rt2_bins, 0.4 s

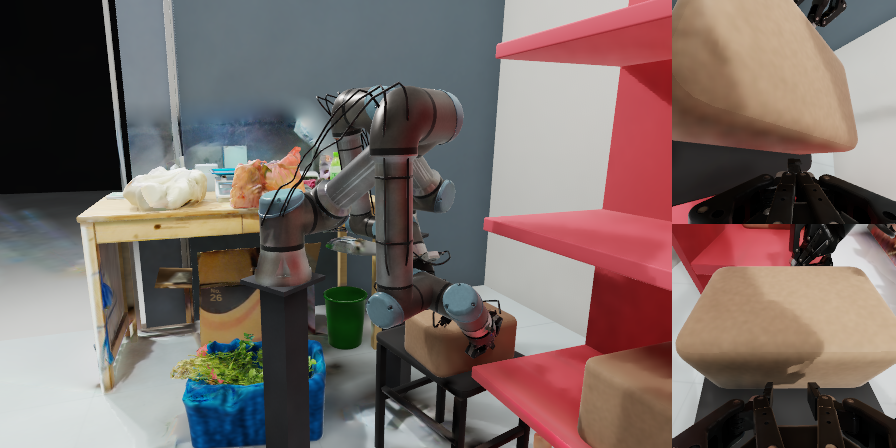R -255 -96 12, -53 30 -79, 49 87 0, 43. L -468 32 14, 1 -77 -64, -34 -60 72, 0. Camera -785 1114 557, 59 -78 -21, -79 -61 0

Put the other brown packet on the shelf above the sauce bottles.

0 125 131 126 128 128 128 131 131 126 127 128 128 128 254
